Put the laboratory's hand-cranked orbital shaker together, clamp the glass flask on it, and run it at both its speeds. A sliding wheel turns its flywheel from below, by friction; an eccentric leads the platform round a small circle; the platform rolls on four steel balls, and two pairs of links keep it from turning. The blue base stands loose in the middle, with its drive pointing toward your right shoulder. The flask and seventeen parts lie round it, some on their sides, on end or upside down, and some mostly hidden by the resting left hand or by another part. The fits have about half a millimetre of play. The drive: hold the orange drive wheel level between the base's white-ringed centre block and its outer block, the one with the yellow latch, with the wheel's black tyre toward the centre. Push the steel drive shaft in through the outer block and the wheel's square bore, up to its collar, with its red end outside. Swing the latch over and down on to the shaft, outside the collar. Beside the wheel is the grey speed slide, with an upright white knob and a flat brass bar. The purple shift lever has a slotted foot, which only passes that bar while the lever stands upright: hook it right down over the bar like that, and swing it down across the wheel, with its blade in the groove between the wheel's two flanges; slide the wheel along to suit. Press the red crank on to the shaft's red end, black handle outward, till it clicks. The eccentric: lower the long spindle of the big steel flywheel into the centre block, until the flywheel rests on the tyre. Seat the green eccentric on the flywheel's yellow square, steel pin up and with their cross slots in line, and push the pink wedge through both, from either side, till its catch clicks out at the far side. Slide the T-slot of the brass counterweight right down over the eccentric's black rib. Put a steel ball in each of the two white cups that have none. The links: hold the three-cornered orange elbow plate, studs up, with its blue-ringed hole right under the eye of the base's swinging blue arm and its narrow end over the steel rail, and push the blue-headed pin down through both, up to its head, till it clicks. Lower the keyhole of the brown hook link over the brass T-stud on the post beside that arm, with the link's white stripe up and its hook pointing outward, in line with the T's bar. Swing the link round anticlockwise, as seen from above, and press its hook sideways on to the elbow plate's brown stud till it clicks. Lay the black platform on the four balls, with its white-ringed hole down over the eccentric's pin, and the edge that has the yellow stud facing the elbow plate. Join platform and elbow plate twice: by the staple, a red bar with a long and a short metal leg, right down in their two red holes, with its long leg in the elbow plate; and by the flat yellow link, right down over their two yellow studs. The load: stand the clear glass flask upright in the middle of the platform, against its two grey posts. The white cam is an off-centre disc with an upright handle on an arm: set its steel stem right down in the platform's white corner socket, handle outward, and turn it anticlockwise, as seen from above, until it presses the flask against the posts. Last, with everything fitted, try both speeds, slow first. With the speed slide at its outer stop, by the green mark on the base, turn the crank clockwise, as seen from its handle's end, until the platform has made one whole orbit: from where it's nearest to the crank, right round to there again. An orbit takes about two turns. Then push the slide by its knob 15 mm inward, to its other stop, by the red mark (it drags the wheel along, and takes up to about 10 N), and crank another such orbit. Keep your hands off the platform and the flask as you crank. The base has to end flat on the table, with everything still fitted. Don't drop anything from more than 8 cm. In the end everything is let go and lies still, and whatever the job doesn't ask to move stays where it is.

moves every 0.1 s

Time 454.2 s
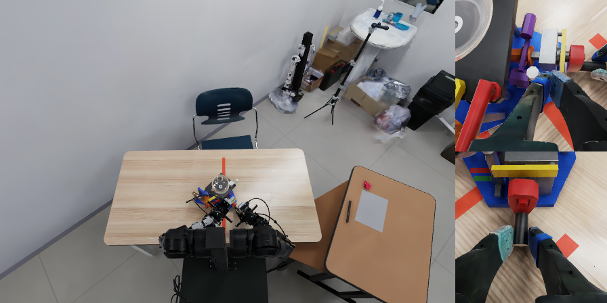C558 R511838363442555560572502569013e559771296 L499824366543560568576517437000e433775306

L506496499500503509500
L502500498500503514500
L503498498500505516500
L503498499500505516500
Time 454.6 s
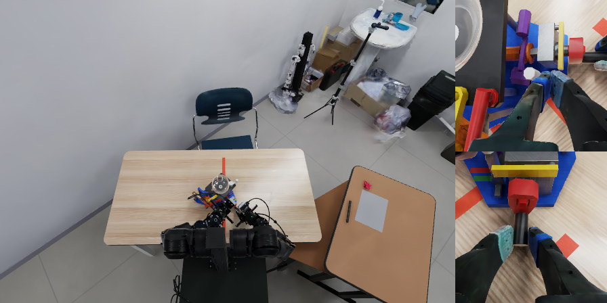C558 R511838363442555560572502569013e559771296 L499825365532569565569531434000e435775309

L503497501500503510500e509504499
L503498501501502503500e507505492
L501501498
L500503495
